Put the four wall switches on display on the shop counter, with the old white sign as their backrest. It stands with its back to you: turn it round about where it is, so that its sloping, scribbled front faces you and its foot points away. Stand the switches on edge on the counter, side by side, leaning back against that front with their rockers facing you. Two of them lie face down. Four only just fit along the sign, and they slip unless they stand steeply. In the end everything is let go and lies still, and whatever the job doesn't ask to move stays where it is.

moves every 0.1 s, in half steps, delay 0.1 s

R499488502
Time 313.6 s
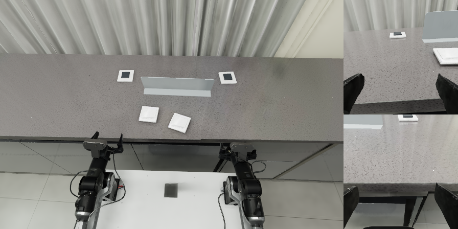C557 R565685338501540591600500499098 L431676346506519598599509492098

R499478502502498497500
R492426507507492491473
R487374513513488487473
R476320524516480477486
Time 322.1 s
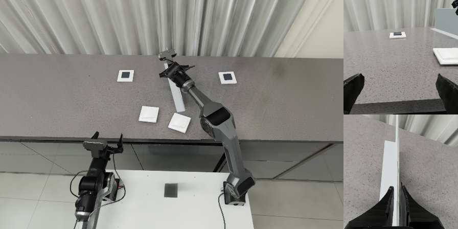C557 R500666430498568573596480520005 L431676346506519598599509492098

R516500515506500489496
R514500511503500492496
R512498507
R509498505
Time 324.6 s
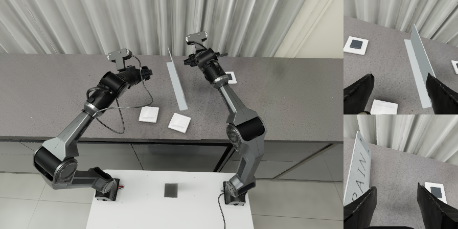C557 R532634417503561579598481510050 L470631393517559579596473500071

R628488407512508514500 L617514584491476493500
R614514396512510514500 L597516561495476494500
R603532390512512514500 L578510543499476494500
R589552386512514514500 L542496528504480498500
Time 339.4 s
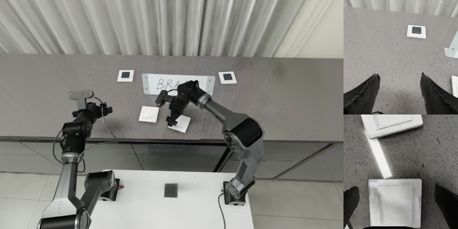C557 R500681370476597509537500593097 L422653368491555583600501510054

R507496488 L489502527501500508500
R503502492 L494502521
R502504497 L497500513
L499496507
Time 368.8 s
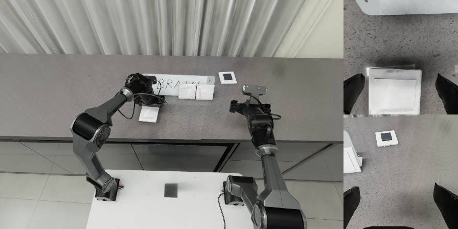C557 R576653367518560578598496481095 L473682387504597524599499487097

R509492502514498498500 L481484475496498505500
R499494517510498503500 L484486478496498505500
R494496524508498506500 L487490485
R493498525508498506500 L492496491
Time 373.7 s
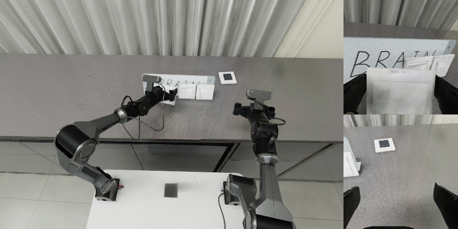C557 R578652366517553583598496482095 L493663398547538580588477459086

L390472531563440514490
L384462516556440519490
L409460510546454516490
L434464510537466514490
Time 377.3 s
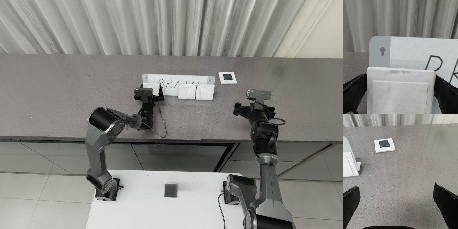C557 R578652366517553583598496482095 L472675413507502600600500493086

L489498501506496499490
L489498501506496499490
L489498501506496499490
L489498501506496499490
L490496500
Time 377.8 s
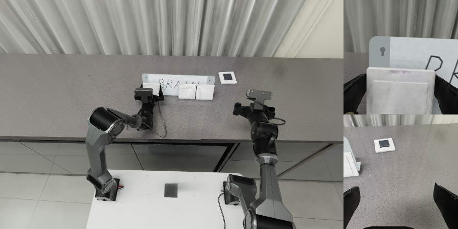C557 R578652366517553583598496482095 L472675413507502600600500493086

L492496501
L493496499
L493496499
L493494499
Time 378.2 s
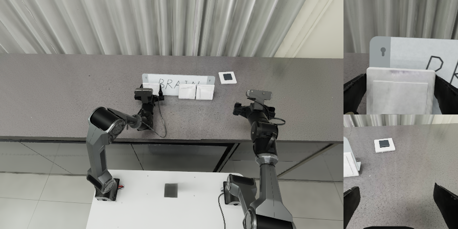C557 R578652366517553583598496482095 L472675413507501600600500493086

L494494498
L496494499
L496494499
L496494499
L496494499
L496494499
R500494510499500502472 L496494499503498500514
R502490520496500502472 L496494499503498500512
R504470566489496501485 L496494499503498500510
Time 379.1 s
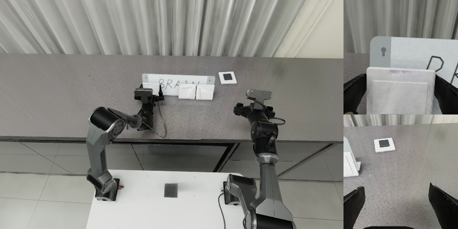C557 R578652366517554582598496482075 L472676413507501600600500493091

R504452605483492502500 L498482499507500501500
R502452646479488504500 L500472490508500499500
R501464665475486506500 L499468482508500499500
R494492673474484508500 L498462460506500499500
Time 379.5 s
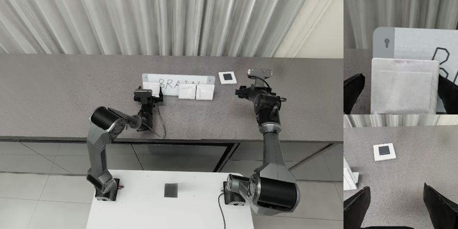C557 R580646386515563577599495485067 L471678413506504600600500494097

R488512671474482508500 L497454442501500498500
R481538660474480508500 L484444455495504494500
R477550650477480507500 L474444475487510490500
R475552617479482507500 L456450488473516489500
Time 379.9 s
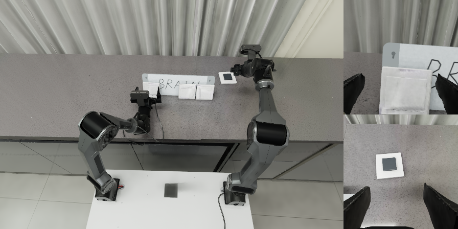C557 R580654418506576565600496495067 L468668406505500600600496495097

R473546590484482508500 L448468492453526492500
R473528555491486505500 L435486472442528500500
R475512532496488505500 L425498449435524508500
R478502516502492504500 L410510417434512517500
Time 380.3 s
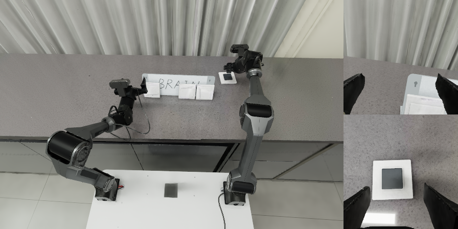C557 R579672435499584554600499503067 L452653404509508599599488492097

R480498510508494503500 L397522394432502523500
R481492508510496503500 L398536380432494526500
R482490506510498503500 L404546372432488523500
R483474502510498503500 L416558384435480518500
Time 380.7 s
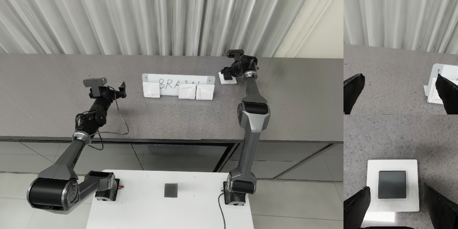C557 R578683439498585553600499505067 L433646389504528596600495497097

R484458498510498503500 L426562397441478515500
R485444493510498503500 L453562428451482505500
R485436491510498503500 L473558451457488500500
R485436491509498505500 L491556470462494496500
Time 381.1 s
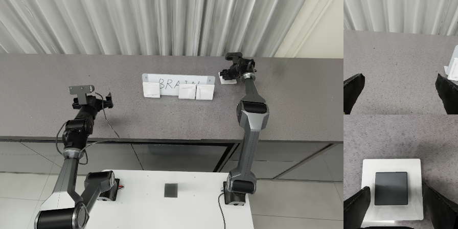C557 R578687440498585553600499505067 L421647375490541591600505509097

R485436491509498505500 L496554479465498496500
R485436491510498503500 L498554483467498497500
R487440490509498502500 L501554486467500497500
R492452491507498501500 L502554484467500497500
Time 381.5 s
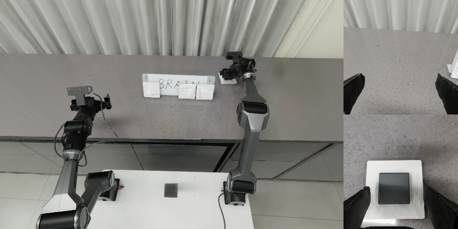C557 R577684440497584554600500505067 L420647374488542590599505510097

R495472494 L504554485468500495500
R498492496 L504552485470500497500
L503548487472500496500
R500504500 L503540487477500497500
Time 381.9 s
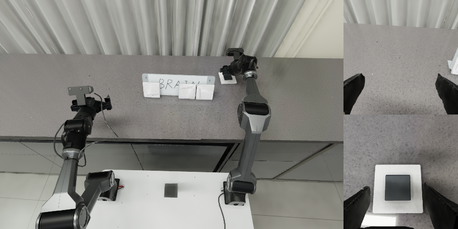C557 R576679439496582557600500506067 L420649373489547588599505510097

L501532488484500498500
L500522490488500499500
L501514493493500499500
L499510494
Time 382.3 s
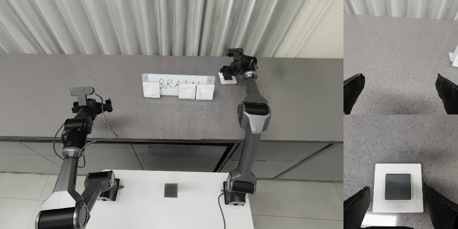C557 R576679439496583556600500506067 L420652372489553584599505510097

L500506497
hold
hold
hold
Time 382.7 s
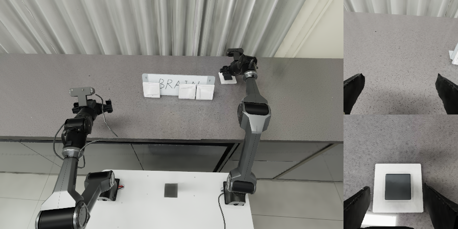C557 R576679439496583556600500506067 L420653372489554584599505510097

R500506503
R500512503
R500530510
R501546516
R501554516
R501552516
R501534511
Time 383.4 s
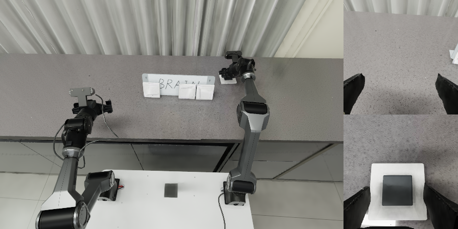C557 R576685440496583556600500506067 L420653371489554583599505510097

R499518507
R500508503
R500504503
R500504503
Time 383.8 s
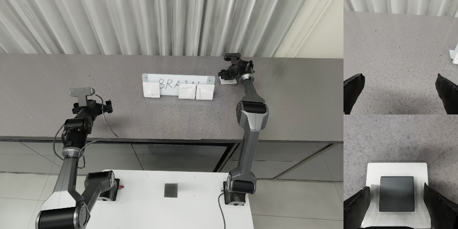C557 R576688441496583556600500506067 L420653371489554583599505510097

R500504500
R500504500502500501460
R500504500499500502460
R500504497499500502460
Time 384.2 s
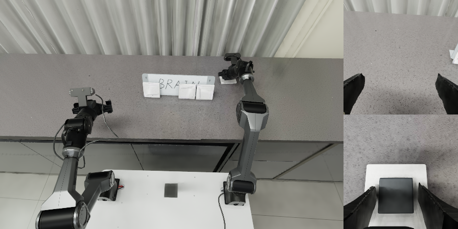C557 R576688442496582557600500506048 L420653371489554583599505510097

R500504497497500500460
R500504497497500500460
R500504497499500502460
R499494494
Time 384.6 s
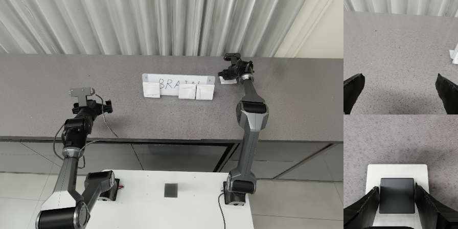C557 R576688442496582557600500506044 L420653371489554583599505510097

R502484491
R501458483 L499496502502500501500
R503430477 L496494505502500504500
R496394476509502502490 L491470521518504522500
R492364481519504502490 L485448539533508539500
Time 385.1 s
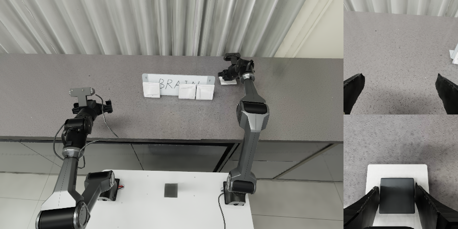C557 R574685439494584554600502508044 L420653372489553584599506510097

R480330477531504506490 L512420553549524554500
R466310469535504510490 L543406559559538564500
R447306454539502515490 L593412547558558563500
R436310442537502521490 L631426531554572560500
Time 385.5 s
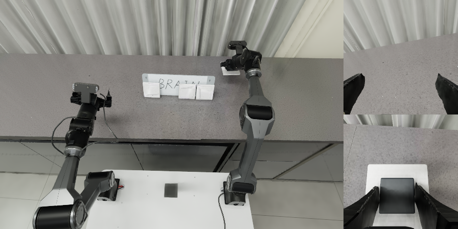C557 R572660434493576564600504506044 L421642380490526596595533501097

R423326430533500529490 L664458501544586554500
R415338424531500535490 L688486477532596547500
R398362413524498544490 L690524445515600539500
R384382407517496554490 L675548426504596534500
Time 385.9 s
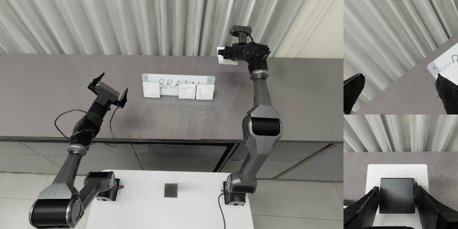C557 R558632422483562576598517508044 L447634381532504595572564473097

R364436411496492570490 L635560420493580525500
R347482419477490581490 L604562422487566520500
R341542440455492584490 L568548449487540510500
R342584455439494582490 L546536477486522505500
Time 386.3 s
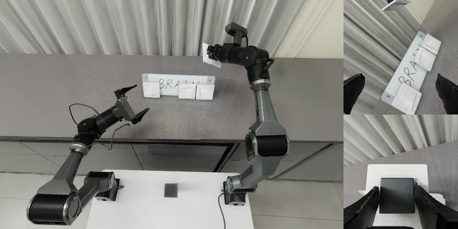C557 R536621406459555573585551509044 L471643367573514567536575445097

R351610463425498576490 L535522514490504497500
R357620462417500570490 L533512536492496494500
R365618458412504564490 L521504544495488494500
R370616449409506558490 L510496546496484492500
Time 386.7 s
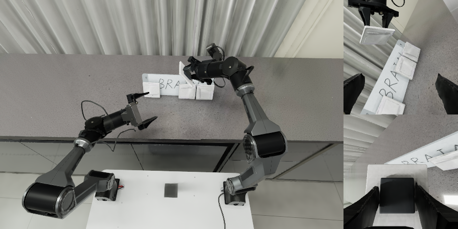C557 R512638395435560548559579482044 L480649364581519556526574438097

R388588446419508549490 L499490537496484492500
R406564445430508542490 L494488531496486492500
R434534458451506530490 L492488524496486492500
R454518472466504521490 L491488521496486492500
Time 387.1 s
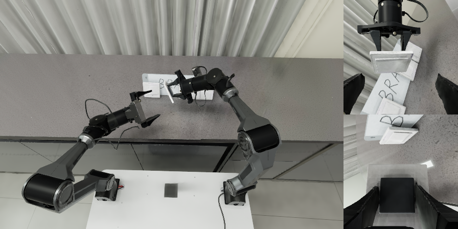C557 R496652385423559526539575447044 L482649366580519557527574438097

R473510489479502514490 L490488520498486493500
R481508495487500510490 L490490520496486495500
R487506497489500507490 L491492515496490495500
R488506499491498505490 L495494509498494496500
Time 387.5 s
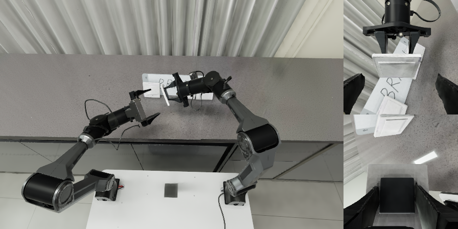C557 R493653382421557524534572440044 L481649368578519560530573438097

R488506499492498507490 L498496503
R487506497492498507490
R488506499494496505490
R492506497
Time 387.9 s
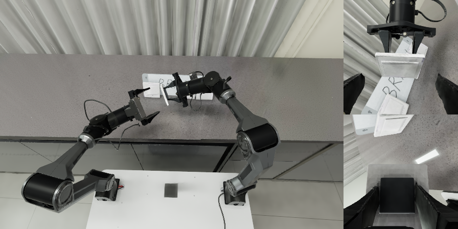C557 R492653383420556523532572438044 L480648369577518562533572439097

R495502496
R498498496
R500496497
hold
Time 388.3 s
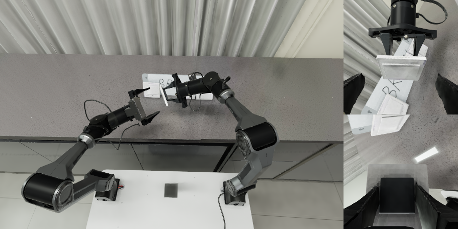C557 R491655382419555521532571437044 L480648369577518562533572438097

hold
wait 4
L505500504
L509500507
L525502517
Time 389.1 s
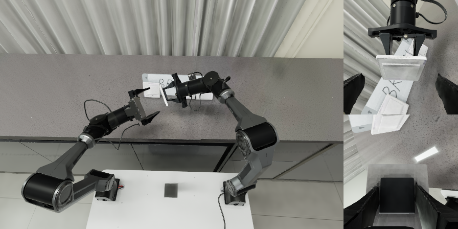C557 R491654382419555521533571438044 L481648369577518561533572438097

L535506527
L540508534500500500500
L540508534
L533506526
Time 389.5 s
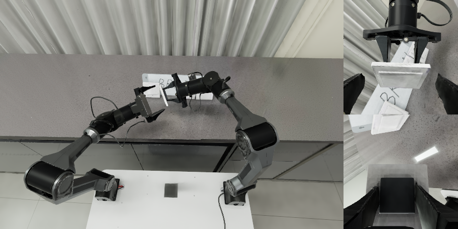C557 R491654382419555520533571438044 L486649373577518561533571437097

L525502517
L515498507
L510496500
L507494498
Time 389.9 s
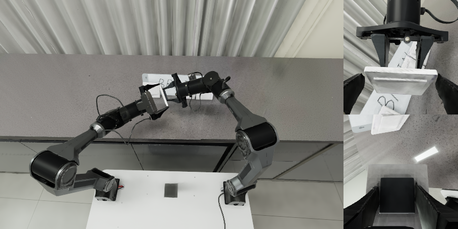C557 R491654382419555520533571438044 L490650377577519562533570437097

L505494496
L505494494
L505494494
L504494495
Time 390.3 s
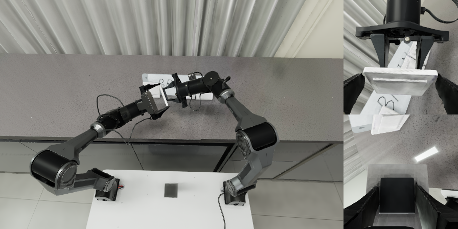C557 R491654382419555521533571438044 L490651377577519561533570437097

L502494497
L502496497501502498460
L502496497501502498460
L502496497501502498460
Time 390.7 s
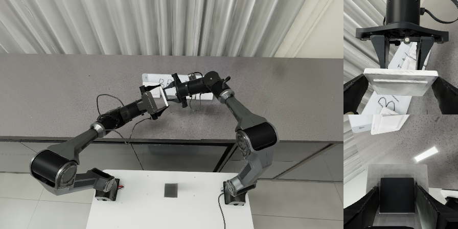C557 R491654382419555520533571438044 L490650377577519561533571438086

L502496497501502498460
L502498497501502498460
R499500502500502500524 L502498497
R499500502500502500524 L502498497
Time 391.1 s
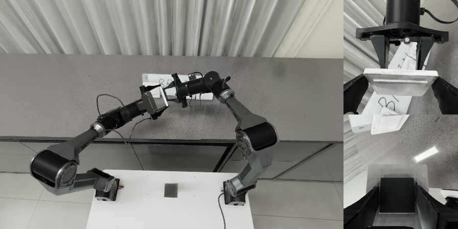C557 R491654382419555520533571438045 L490650377577519561533571438086

R500500500500502500520
hold
R498502499
R498502499
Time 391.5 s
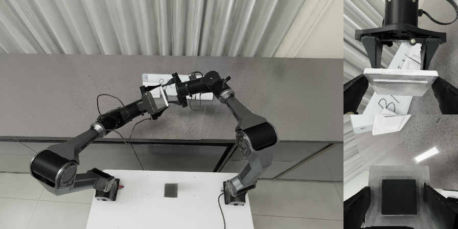C557 R491654383419555521532571438066 L490650376577518561532572438086

R498502499
R508498496 L498500499
R515492494
R535482487502500497500 L488498493
R555474485 L479496488
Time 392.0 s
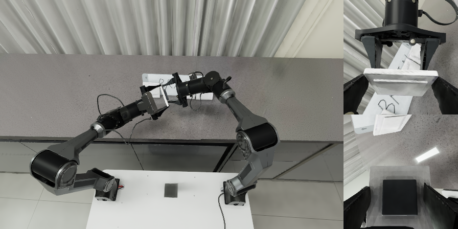C557 R492653383419555522531572438066 L491650376578517560532571438086

R591488494519504479500 L482484514490488497490
R616508501534508463500 L490470543485478493490
R652526507551512441500 L498470587464456485490
R679534511563514425500 L504476622446438478490
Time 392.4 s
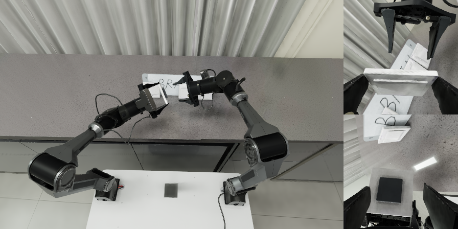C557 R506650381426560531537575445066 L490646378575517564539566436086

R697530504568514413500 L501504622432426473490
R704526499567512405500 L498526607428418469490
R702518488561510398500 L495546575431416472490
R701512479557508395500 L491554554435414472490
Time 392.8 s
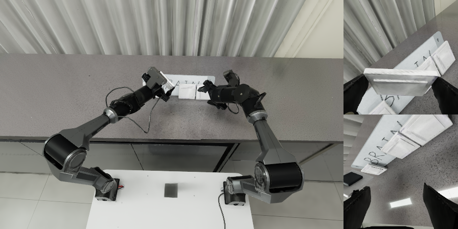C557 R536652378457569558566568468066 L493648396551535579572533439086

R689504469549506391500 L489552527444414477490
R676498462543506389500 L485546509451414482490
R649492464533504399500 L480530497467428490490
R626488469526504408500 L473514492480440497490
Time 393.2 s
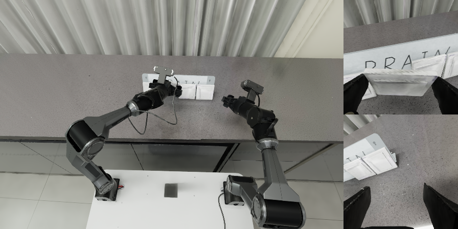C557 R563653369494564576592532480066 L497660399522558578596501472086

R591488484517502429500 L469508507492460504490
R564490496512502449500 L467506523503474510490
R544490509507502465500 L466508537509486512490
R533492516506502476500 L467510545512490514490
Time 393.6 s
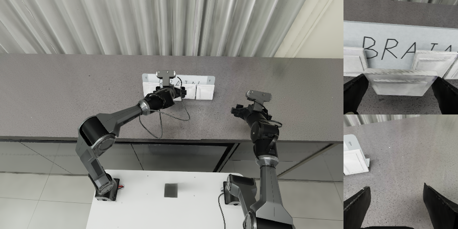C557 R574653364512557581598505482066 L498667398511567573599494491086

R526492518505502481500 L467500545513494515490
R524492521505502484500 L467492543515496517490
R522492520505502484500 L467476533516498515490
R521492522505500486500 L466466524518498516490
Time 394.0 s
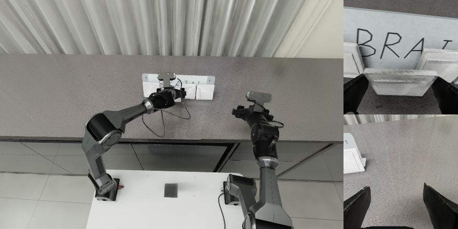C557 R576653363514556582598501482066 L498674402509569572600493494086

R515494519503500490500 L467460520518496516490
R510498513501500493500 L465460519516496515490
R507498508 L465462516515496517490
R502496504 L465462516515498517490
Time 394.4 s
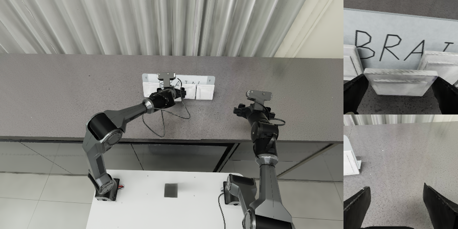C557 R578652365517554582598497482066 L498675403509568573600493494086

R500496503 L467464513513498515490
L474468510511498511490
L484478508508498509490
L491488505506500505490
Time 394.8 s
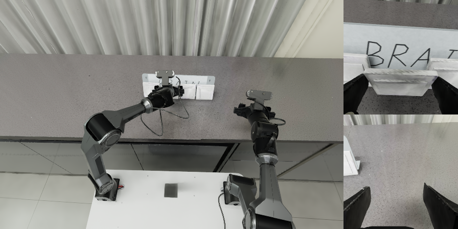C557 R578652366518554582598496482066 L495671405505565576600498495086

L496496502
hold
hold
L501506498
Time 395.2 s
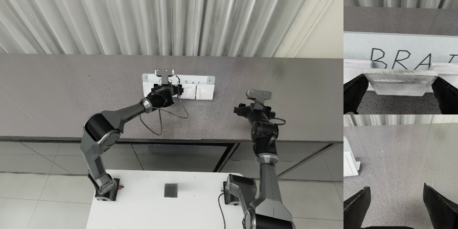C557 R578652366518554582598496482066 L494669405504563578600501494086

L501506498
L501504498
hold
hold
hold
